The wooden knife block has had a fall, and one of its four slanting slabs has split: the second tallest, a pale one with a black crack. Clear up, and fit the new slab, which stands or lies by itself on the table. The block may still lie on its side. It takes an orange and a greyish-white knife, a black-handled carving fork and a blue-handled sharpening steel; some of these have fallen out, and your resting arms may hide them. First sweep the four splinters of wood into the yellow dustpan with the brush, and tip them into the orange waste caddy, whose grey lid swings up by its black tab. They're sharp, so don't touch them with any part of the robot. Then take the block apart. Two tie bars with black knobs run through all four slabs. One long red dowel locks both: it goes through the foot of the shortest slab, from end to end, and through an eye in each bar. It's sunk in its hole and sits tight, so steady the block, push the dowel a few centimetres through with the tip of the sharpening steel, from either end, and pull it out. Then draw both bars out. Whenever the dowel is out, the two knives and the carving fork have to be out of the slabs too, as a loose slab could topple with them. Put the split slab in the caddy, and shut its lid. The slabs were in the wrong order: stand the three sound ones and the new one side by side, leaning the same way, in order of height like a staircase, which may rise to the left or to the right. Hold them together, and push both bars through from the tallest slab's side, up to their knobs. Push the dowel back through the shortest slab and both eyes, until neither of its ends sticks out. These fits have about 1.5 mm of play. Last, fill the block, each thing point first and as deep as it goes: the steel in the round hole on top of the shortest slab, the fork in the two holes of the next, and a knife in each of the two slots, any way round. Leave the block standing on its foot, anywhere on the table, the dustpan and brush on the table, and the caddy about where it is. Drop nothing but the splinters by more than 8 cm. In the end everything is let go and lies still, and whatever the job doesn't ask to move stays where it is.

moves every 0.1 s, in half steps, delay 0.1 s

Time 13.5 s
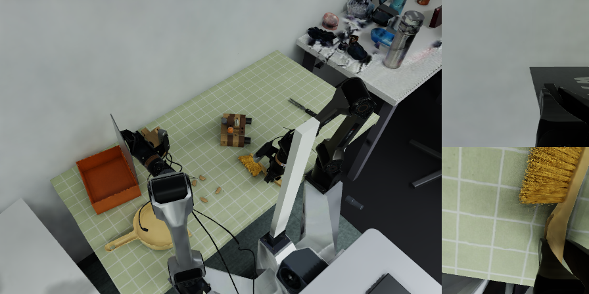C553 R552782429487599505565505576022 L425729441436499577496600499014

L507500505
L506500503
L506500503
L507500505
L507500505
L507500505
L506500503
L506500503
L506500503
L506500503504504498521
L506500503504504498521
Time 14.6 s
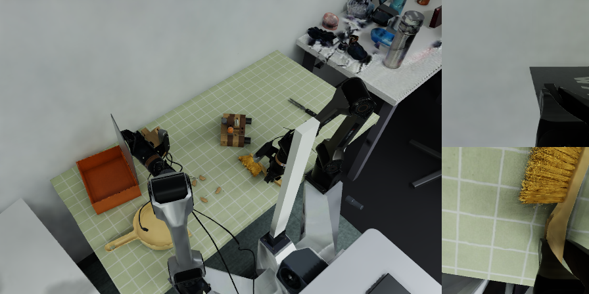C553 R552782429487599505565505576022 L425729441436499577497600499018

L500500500500500500512
L496500498
L494500497
L492498497
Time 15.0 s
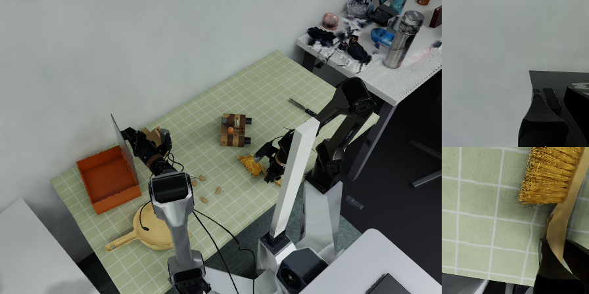C553 R552782429487599505565505576022 L427729442437499578499600501034

L492498497
L492498497
L492498497
L489498495
L489498495
L489498495
L491498495
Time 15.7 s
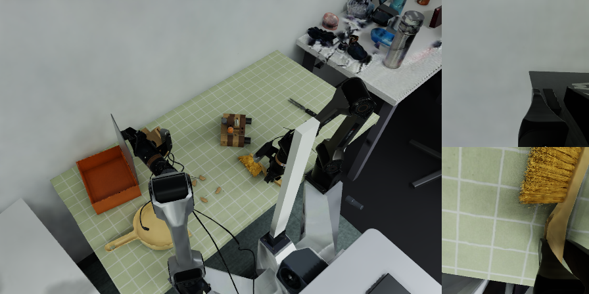C553 R552782429487599505565505576022 L427729442438499578499600501034

L492498497
L494498497
L494498497
L492498497
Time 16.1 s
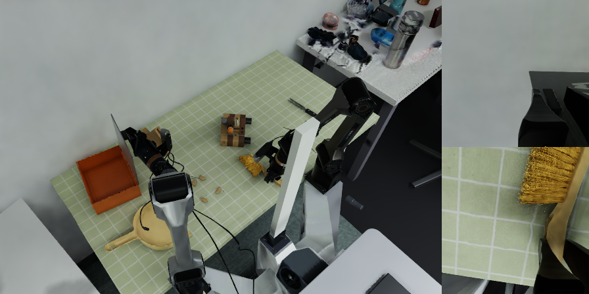C553 R552782429487599505565505576022 L427729442438499578498600500034

L494498497
L494498497
L494498499
L494498497
L494498497
L494498497
L494500497
L517492510500500500524
L541488523500500500524
L546460531511502493512
L540438531522506485500
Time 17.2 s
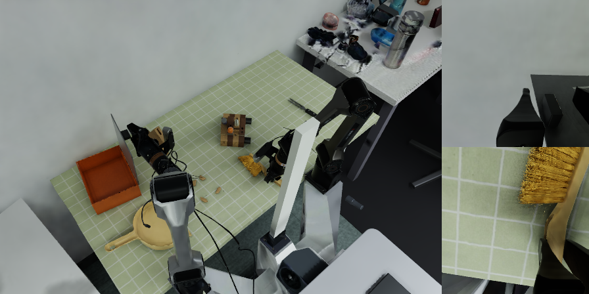C553 R552782429487599505565505576022 L430727444438498578498600501057

L521424522532508478500
L510412515537510471500
L503412510538512467500
L499416508538512465500
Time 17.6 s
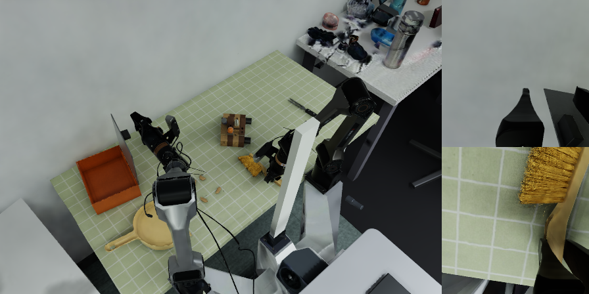C553 R552782429487599505565505576022 L434716448440493580513597518057

L497422504536514465500
L492422503534514466500
L490426499534514464500
L490426497532514464500
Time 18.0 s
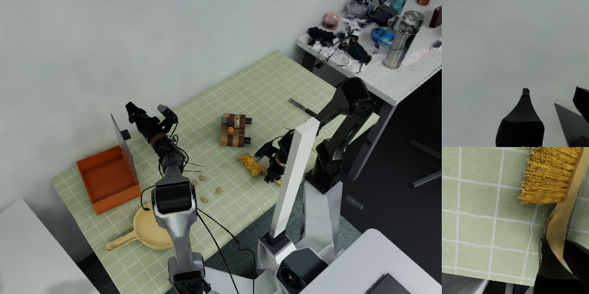C553 R552782429487599505565505576022 L433706449443490582531589533057

L487430494532514462500
L483432490530514462500
L480436486529514460500
L478438485527512458500
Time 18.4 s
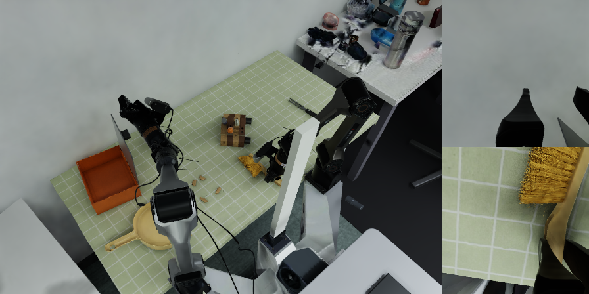C553 R552782429487599505565505576022 L429697448446489583552573544057

L473444479525512459500
L471446477523510457500
L466452472523508457500
L466456468521506455500
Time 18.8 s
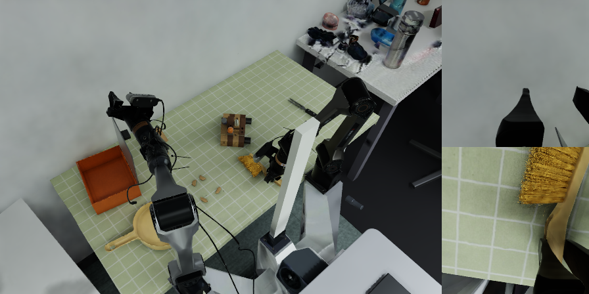C553 R552782429487599505565505576022 L424690446448491585570552549057

L461464462519502455500
L459468461517500454500
L454478457515498454500
L454484453513496454500
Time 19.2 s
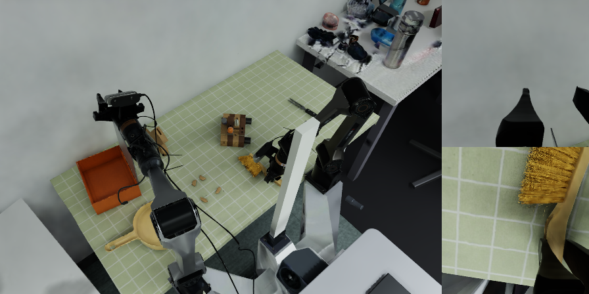C553 R552782429487599505565505576022 L416687441446497584581526553057

L454492449511492454500
L453498445511490454500
L453504443509486455500
L453508441510484452500
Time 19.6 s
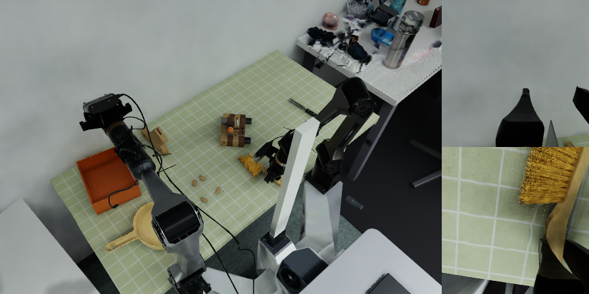C553 R552782429487599505565505576022 L408688433442507581582502558057

L454514439509480455500
L456518437509478455500
L460524434507476457500
L462526432503474459500
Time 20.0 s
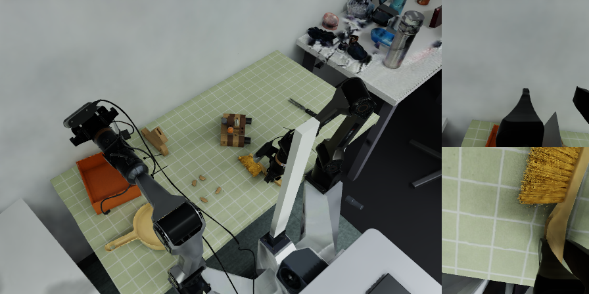C553 R552782429487599505565505576022 L400694424437521575572478566057

L463530432503474461500
L467534431503472461500
L471538431501472462500
L475540430501470462500
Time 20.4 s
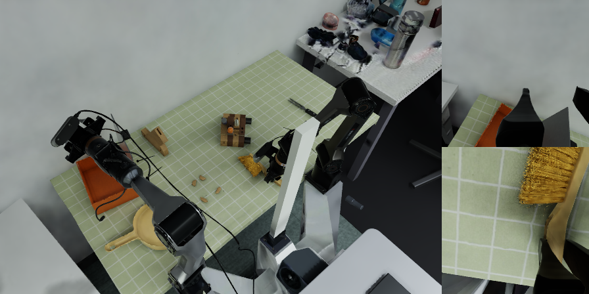C553 R552782429487599505565505576022 L394702414434536566554462575057

L479542428500470464500
L481544430500470464500
L487546429500468466500
L491550429500468464500
